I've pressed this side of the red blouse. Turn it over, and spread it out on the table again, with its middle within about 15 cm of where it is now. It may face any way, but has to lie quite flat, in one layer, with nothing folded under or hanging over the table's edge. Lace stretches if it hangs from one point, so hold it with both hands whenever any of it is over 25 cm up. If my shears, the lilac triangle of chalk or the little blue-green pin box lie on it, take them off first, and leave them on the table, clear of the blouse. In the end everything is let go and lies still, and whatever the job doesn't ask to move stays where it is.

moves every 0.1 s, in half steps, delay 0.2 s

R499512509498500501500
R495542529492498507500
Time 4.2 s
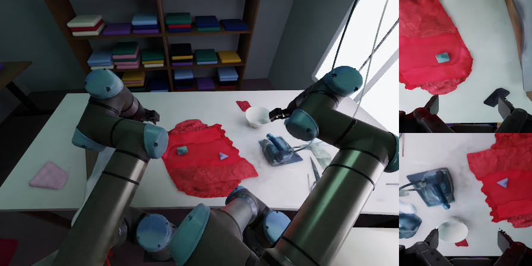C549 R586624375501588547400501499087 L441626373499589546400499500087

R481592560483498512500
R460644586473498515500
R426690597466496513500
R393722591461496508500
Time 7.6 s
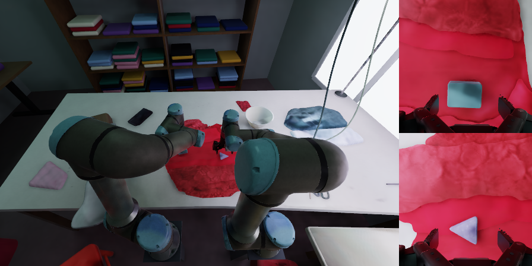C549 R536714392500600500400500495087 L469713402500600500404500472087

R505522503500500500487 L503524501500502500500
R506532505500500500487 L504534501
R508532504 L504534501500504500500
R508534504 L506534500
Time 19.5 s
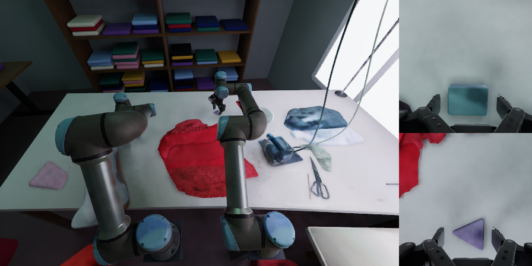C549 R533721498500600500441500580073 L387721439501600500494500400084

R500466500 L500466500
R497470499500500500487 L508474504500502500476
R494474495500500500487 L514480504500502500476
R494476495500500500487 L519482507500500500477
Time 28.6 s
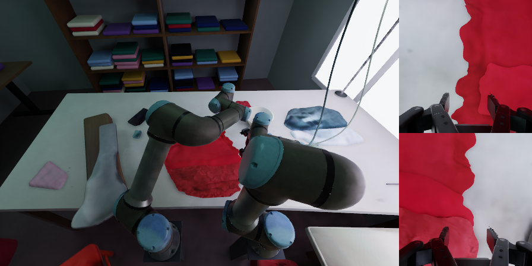C549 R571712385500600500590500544059 L540714450500600500410500456060

hold
R501512497500500500495 L502510499502502499495
R503524497500500500495 L501520497503502501495
R503534495499500503495 L503528497501502502495
R503534497 L503528497
R503534497 L504528499
R503534495 L506528498
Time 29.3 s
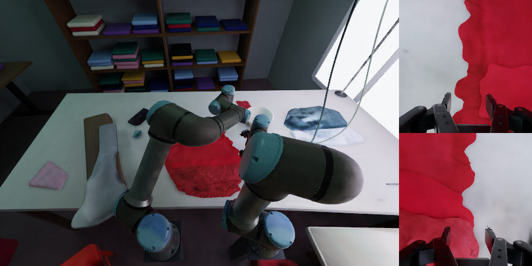C549 R571716385500600500590500543054 L540718449500600500410500457054

R503532495 L505530496
R501524496 L503522497
R501520497 L501518497
R501518497 L502516499
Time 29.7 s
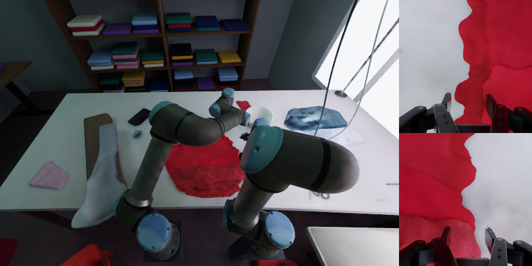C549 R572723384499600500590501543054 L540723449499600500410500457054

R501516497 L502516499
R499510498 L502510499
R499504498500500500460 L501504497502502499460
R499502498500500500460 L501502497502502499460
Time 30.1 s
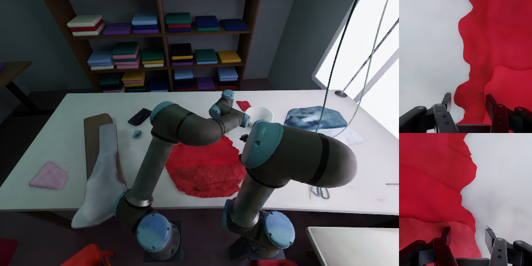C549 R572725384499600500590501543054 L540725449500600500410500457054

R499502498500500500460 L501500497500502500460
R499502498500500500460 L502500499500500500463
R499502498498500501473 L496506495498500501476
R499500496498500501484 L499504498500500500486
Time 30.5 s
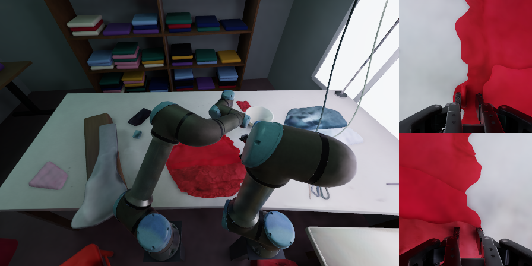C549 R572725385500600501590500543021 L541725450500600501409500458019

R499500496498500501491 L499502498500500500491
R499498496500500500491 L499502498500500500491
R499500498500500500491 L500500500500500500491
hold
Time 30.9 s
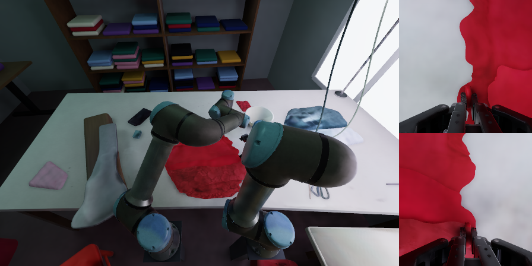C549 R572725384499600500590501543009 L541726449500600501409500458009

hold
hold
hold
R497488499 L497488499
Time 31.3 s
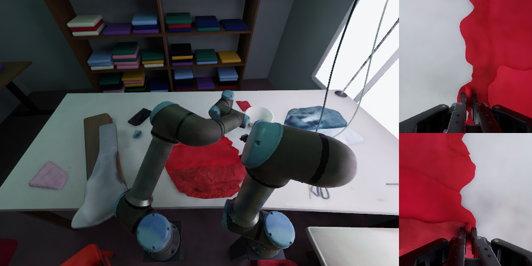C549 R572725384500600500590500543009 L541726449500600500409500458009

R495476497 L495476497
R494468495 L493466498
R495466497 L493462498
R495466497 L494462500
R494466500 L494460500
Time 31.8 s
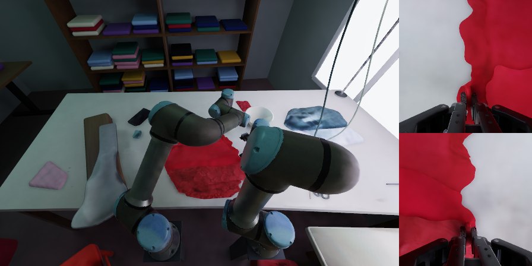C549 R571721384499600500590501543009 L540723448500600500409500458009

R494470500 L496464499
R496482499 L496476501
R500492500 L498486501
L501494502
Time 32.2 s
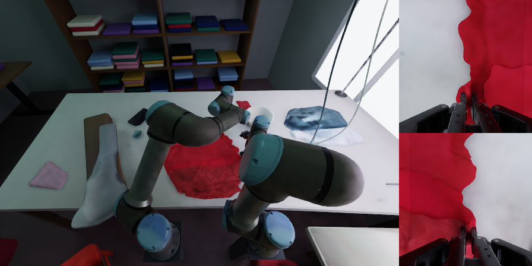C549 R570715383500600500590501543009 L539717448500600500409500458009

L501494502
L501494502
L501494502
L501496502
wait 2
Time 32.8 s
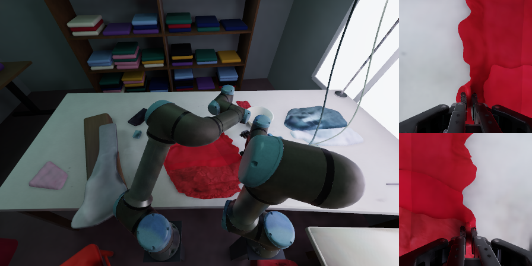C549 R570715383500600500590500543009 L539716448500600500409500458009

hold
R499498509500494500490 L488496502500494500491
R497498516500490500490 L476494503500490500491
R495498523500486500490 L466494505500486500491
R494500521499486498490 L468498504500486500491
R495498523499486498490 L468498504500484500491
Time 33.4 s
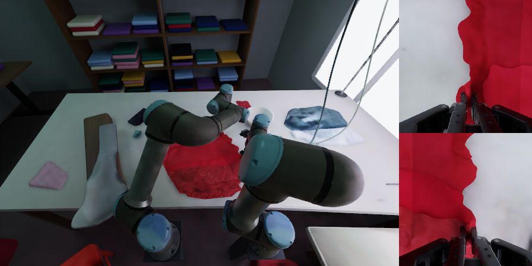C549 R570715386500600500588500548009 L536715449500600501411500454009

R497498522499486498490 L468496504498486501491
R497498516500490500490 L475498502498490501491
R497500516500490500490 L477498501500490500491
R495498518500490500490 L475498502500488500491
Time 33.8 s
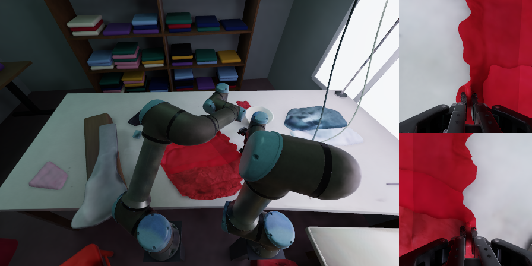C549 R569714389500600500584499554009 L531714450500600500415500447009

R493498525500486500490 L468498504500486500491
R491496526500486500490 L467498502500486500491
R493498525500486500490 L467496502500486500491
R493496525500486500490 L467498502500486500491
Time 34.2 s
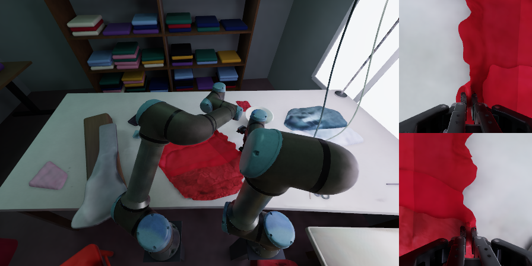C549 R569714393501600501579499561009 L525713451500600501420501440009

R495498516500490500490 L478500503500492500491
R493498517500490500490 L478500503500490500491
R492498519500490500490 L475498502500490500491
R490498528500486500491 L465496503500486500491
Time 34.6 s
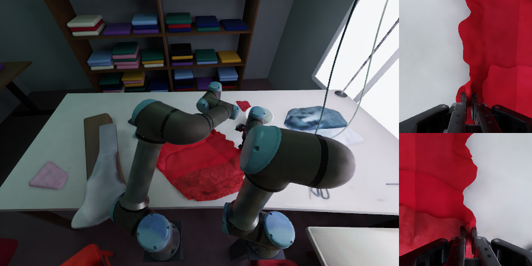C549 R568713397501600501575499566009 L521713451500600501424501435009

R490498528500486500491 L467496502500486500491
R490498528499486498490 L468498504500486500491
R490496528499488498490 L468498504500486500491
R493498519498492501490 L477500501500492500491
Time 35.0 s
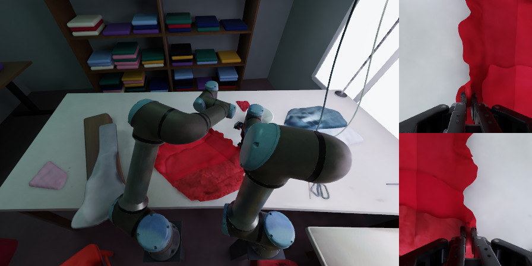C549 R566712402501600501569498572009 L515712452500600501430501428009

R493498519498490501490 L477498501500490500491
R490498522500488500490 L475498502500490500491
R489494531500486500490 L468496504500486500491
R489496531500488500490 L470496503500488500491
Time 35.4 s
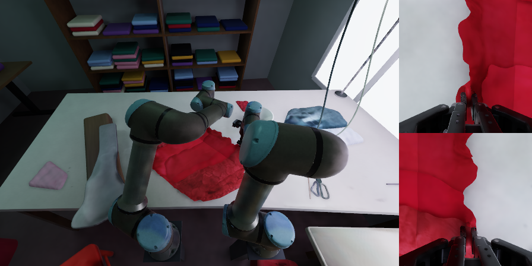C549 R565711406501600501565499576009 L511711453501600501434501425009

R486496530500488500491 L470496503500486500491
R486496530500486500491 L467496502500486500491
R490496522500490500490 L475498502500490500491
R490496522500490500490 L477496501500490500491
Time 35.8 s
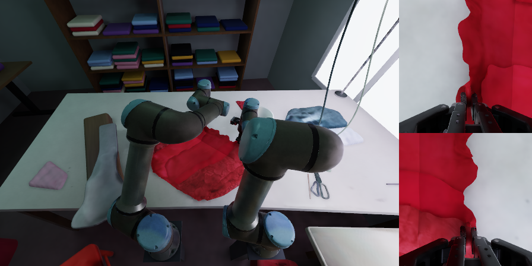C549 R563710412501600502558498581009 L504710454501600502441502419009

R488496523499490498490 L476496503500490500491
R484494530499488498491 L471494503500488500491
R484494530500488500490 L471496501500488500491
R486494528500488500490 L471494501500488500491
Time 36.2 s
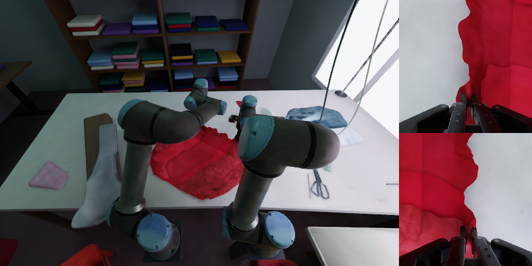C549 R561709417501600502553498585009 L500709455501600502447502415009

R486494528500488500490 L471494501500488500491
R486494528500488500490 L471494503500488500491
R490498520500492500490 L482496502500492500491
R489496518500492500490 L482498502500492500491
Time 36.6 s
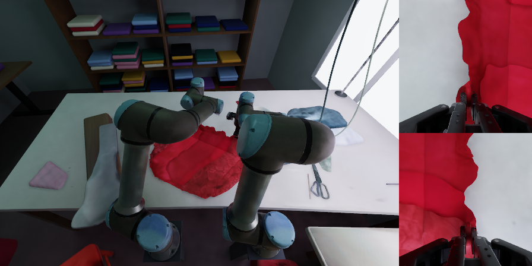C549 R559708421501600502547497588009 L496707455501600503452503412009

R488496521500492500490 L479496500500492500491
R484492528502490499490 L473492502500490500491
R484492528502490499490 L475492502500490500491
R483492526499490498490 L475492502500490500491
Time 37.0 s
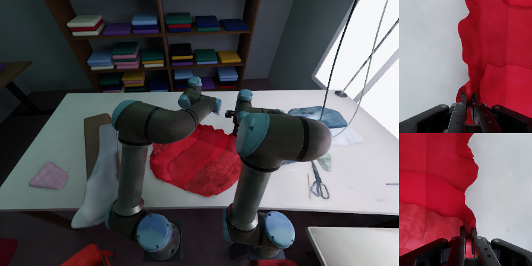C549 R557706426501600503542497591009 L491706456501600503458503409009

R483492526500488500490 L475490502502488499491
R483492526500488500490 L475492502502488499491
R488494521500492500490 L482494502500492500491
R488494521500494500490 L482494502500492500491
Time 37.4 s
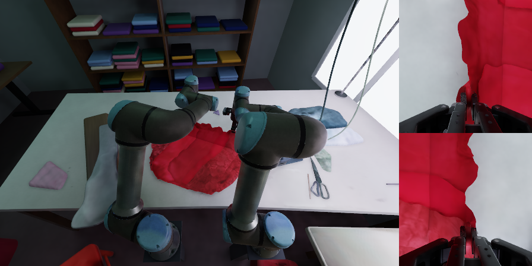C549 R554705430501600504536496593009 L487704456501600504463504407009

R486492521500492500490 L482492502500492500491
R483490524502490499490 L477490501500490500491
R483490524502490499490 L478488503500490500491
R483490524502490499490 L478486503502490499491
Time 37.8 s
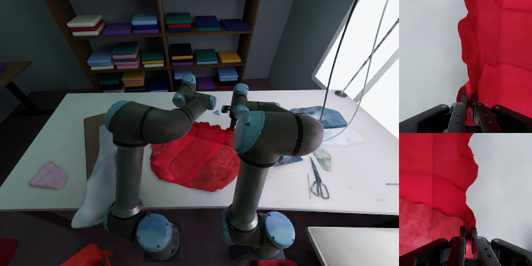C549 R552703434501600504531496595009 L484703457501600504468504405009

R483488526500490500490 L478488503502490499491
R481488527500490500490 L476488503502492499491
R487494519500494500490 L482494502500494500491
R486492517500494500490 L484488501500494500491
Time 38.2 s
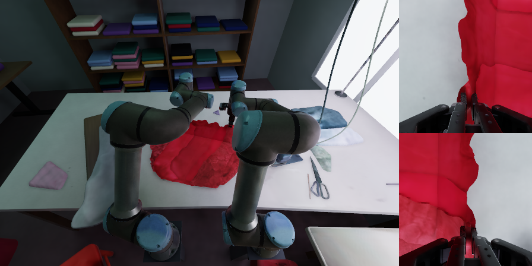C549 R549700440501600505525495597009 L479700457501600505474505404009

R486490517500494500490 L484486501500492500491
R482484523502492499490 L480482502502490499491
R482484523502492499490 L480484502502490499491
R482484523502490499490 L480484502502492499491
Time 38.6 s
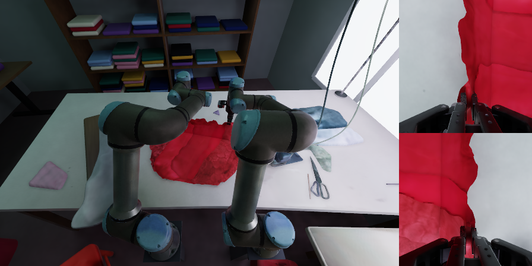C549 R547698443501600506522494597009 L477698458501600506478506403009

R484486524500490500490 L482484502502492499491
R484486522502492499490 L480482504503492501491
R486490517 L486486502501494502491
R486486515502494499490 L486486502501494502491
